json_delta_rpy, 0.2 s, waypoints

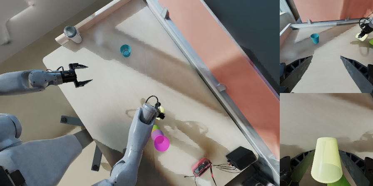R 583 -151 38, 33 -25 -91, 34 -87 36, 63. L 352 302 184, 78 -20 -60, -26 -97 0, 83. Camera 506 -28 997, 5 6 -100, 82 -57 0

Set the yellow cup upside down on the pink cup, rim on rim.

{"right": {"grip": 0.67}}
